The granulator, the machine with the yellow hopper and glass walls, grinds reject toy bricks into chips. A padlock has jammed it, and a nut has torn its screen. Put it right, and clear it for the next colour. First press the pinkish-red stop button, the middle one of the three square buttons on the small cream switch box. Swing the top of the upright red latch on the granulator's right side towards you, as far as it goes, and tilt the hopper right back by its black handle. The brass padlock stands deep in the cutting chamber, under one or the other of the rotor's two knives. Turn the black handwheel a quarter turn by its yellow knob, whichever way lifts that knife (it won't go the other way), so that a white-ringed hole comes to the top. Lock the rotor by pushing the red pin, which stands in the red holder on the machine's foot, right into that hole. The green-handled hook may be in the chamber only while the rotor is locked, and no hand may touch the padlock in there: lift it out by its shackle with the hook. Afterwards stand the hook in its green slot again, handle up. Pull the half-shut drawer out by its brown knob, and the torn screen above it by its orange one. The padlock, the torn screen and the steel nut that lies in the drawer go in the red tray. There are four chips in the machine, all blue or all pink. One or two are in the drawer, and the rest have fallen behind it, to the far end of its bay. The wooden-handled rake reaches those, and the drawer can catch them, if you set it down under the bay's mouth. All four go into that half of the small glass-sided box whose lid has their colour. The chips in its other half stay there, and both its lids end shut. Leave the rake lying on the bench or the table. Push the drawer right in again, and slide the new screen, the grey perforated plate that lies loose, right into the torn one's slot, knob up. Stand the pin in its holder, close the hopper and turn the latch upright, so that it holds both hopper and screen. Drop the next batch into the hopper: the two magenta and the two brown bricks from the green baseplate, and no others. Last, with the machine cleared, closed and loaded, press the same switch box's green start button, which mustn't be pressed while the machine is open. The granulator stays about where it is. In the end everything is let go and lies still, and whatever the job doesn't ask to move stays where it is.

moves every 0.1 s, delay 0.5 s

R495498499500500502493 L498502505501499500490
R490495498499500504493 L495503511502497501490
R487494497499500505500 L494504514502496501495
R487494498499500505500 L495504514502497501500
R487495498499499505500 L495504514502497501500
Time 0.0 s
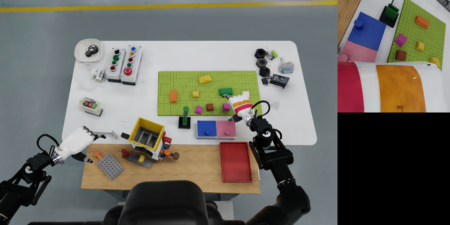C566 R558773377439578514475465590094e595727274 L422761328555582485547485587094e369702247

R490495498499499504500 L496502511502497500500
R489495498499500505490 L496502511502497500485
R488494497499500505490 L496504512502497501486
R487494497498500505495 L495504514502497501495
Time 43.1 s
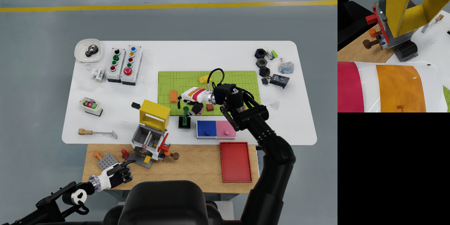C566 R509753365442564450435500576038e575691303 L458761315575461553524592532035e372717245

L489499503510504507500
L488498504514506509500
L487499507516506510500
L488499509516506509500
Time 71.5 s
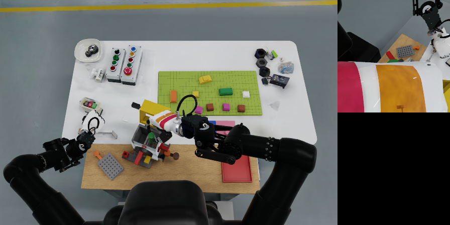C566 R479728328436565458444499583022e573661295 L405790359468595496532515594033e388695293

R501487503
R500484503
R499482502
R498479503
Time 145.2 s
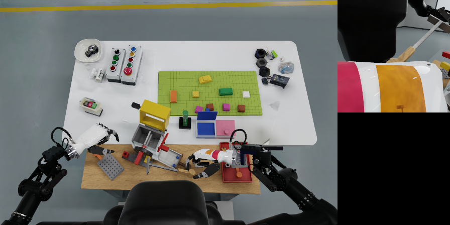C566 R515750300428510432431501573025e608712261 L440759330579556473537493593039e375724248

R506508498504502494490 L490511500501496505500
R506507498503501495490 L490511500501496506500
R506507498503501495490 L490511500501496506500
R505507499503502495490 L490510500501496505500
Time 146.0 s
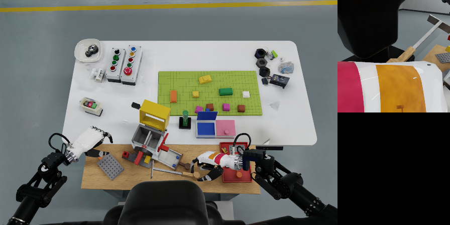C566 R520756299428527436434503575025e610707257 L433767331571568483528495596039e374723244

R504507500503502496490 L491512499501496505500
R504508500504503496490 L491512500501496505500
R503506499502502497490 L495508499500498503500e499497500
R503505499501502497490 L495507499500498503500e499497500
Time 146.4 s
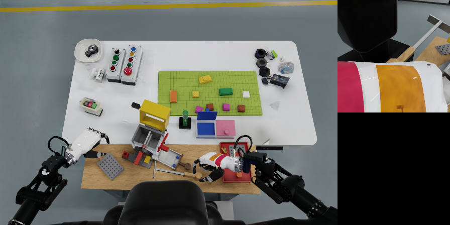C566 R522759299428535440437504578025e611705256 L429771332567573489522494597039e374722242

R504507502502503496490 L491508502501497505500
R503508502503503496490 L490510501502496505500
R503508501502503496490 L491511500501496504500
R503508501502503496490 L491512499500496504500
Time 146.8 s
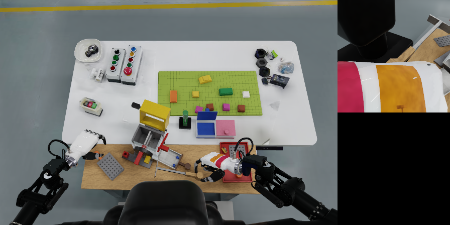C566 R523762300429543444440504580025e612704254 L425776332562578493518494598039e374722241

R503508502503503496490 L490512500501496505500
R502505501502502497490 L493509500501497503500
R501505501501503498490 L493509500500497503500
R502507503502504498490 L491511500501496505500
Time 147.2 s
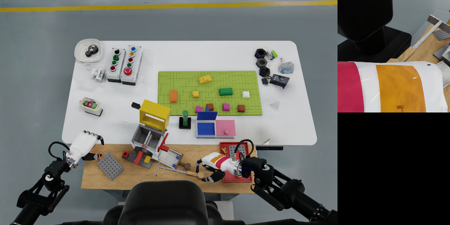C566 R525764301429548449444505583025e612704253 L422779332557582497514493599039e374722241

R502508503502504497490 L490512500501496505500
R501507503502504497490 L490512499501496504500
R500507503502504498490 L490511500501496504500
R501507502502504498490 L491511499501496504500
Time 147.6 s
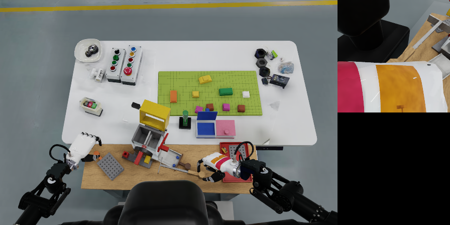C566 R526767302429554454448505585025e612704253 L418783333552585501510493599039e375724240

R501505501501503498490 L493509500500497504500
R500506502501504498490 L497506499
R500507504502505498490
R500507503501505498490
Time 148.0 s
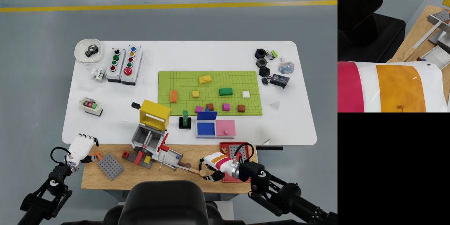C566 R527770304429558460454504588025e612705252 L414787333546589505506491599039e376725239

R500506503501504498490
R500505503501503499490
R500505502501503499490
R501505502501504499490
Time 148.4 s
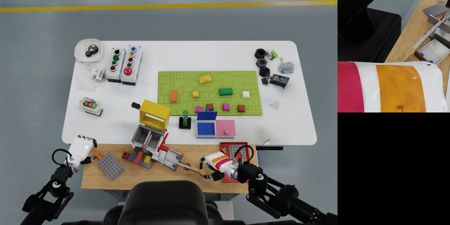C566 R528773306429562466459503591025e611707252 L412790333542591507503491600039e376726238

R499503501
R497502501501501500490 Le497496503
R497503502 Le497495503
R496502501500501499490 L498498502
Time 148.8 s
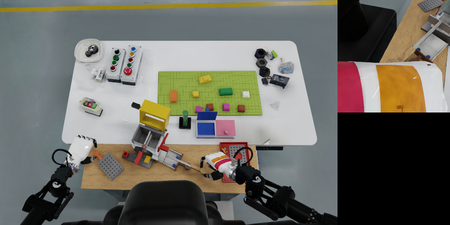C566 R529775308429565471465503594025e611710252 L412790333542591507503491600039e376727238

R497502502
R495501501500501500490
R496502501
R496502502
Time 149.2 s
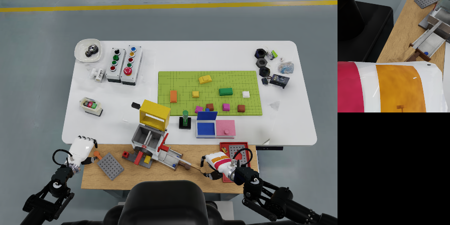C566 R529776309429566475468502595025e610712252 L413790333542590507503491600040e376726239

R496502503501501500490
R497502502
R496502501
R496502502500501499490
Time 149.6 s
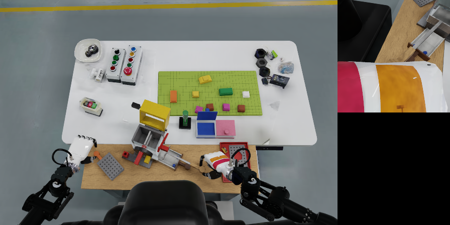C566 R528777309429566476470502595025e609714253 L412790333542591507503491600040e376726239

R497502502
R497500500
hold
hold
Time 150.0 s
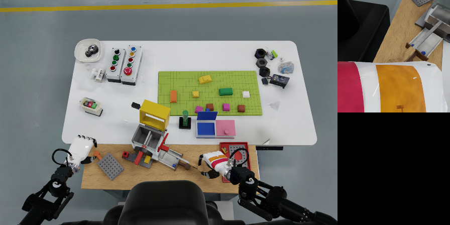C566 R527778310429567477471502596025e608716253 L412790333542591507503491600040e376726239

hold
R495501500502500502490
R491501500503500503490
R490502499
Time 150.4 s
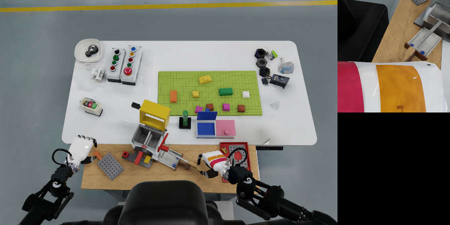C566 R526778311429567478472502596025e607718254 L412790333542591507503491600040e376725239

R491501501
R494500499
R496500495
R495500500500497501490
R494501508499495501490
R488500516499493500490
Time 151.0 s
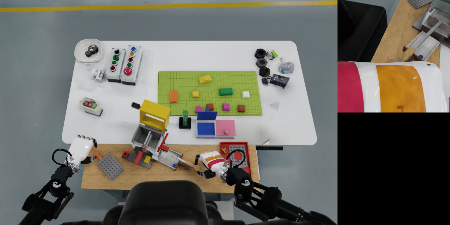C566 R523778311428566480472499596025e607720254 L412790333542591507503491600040e376725239

R483499520500493500490
R474498520501495501490e481519523
R469499518501497500490
R477498511
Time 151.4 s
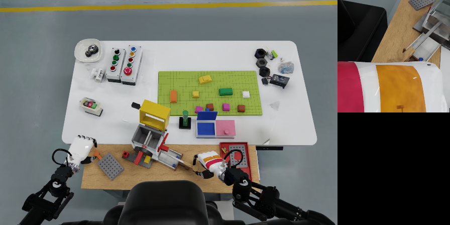C566 R521779311428566478470499595025e605722256 L412790333542591507503491600040e376725239

R478498510500498501490
R475501512
R475501511
R481503507
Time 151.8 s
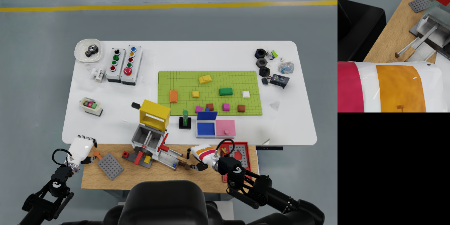C566 R514779318430566472463500593025e601726264 L412790333542591507503491600040e376725239

R492508503
R500511500
R511508496
R518504493
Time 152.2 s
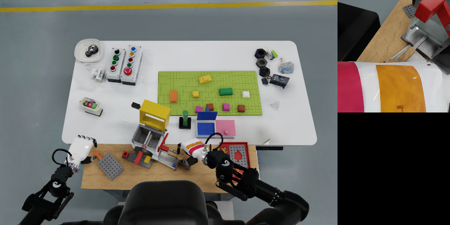C566 R505779323431566471461499592025e593731271 L412790333542591507503491600040e376725239

R524501492e516494481
R525501491e517492479
R527502490
R527501491
